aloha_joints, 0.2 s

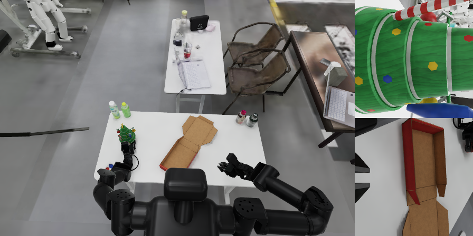R joints -63 -91 99 -128 -56 15 11, 343 -245 157, 41 58 -71, 82 -58 0, 15. L joints -37 39 -96 -51 88 -43 25, 568 395 24, 94 20 -26, 21 -98 0, 62. Camera -103 28 1376, 55 1 -84, 3 -100 1
[-0.643, 0.685, -1.671, -0.883, 1.540, -0.757, 0.433, 0.58, -1.096, -1.587, 1.723, -2.227, -0.982, 0.264, 0.196, 0.14]

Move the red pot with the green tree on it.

[-0.645, 0.684, -1.671, -0.884, 1.541, -0.755, 0.435, 0.28, -1.096, -1.587, 1.723, -2.227, -0.982, 0.264, 0.196, 0.15]
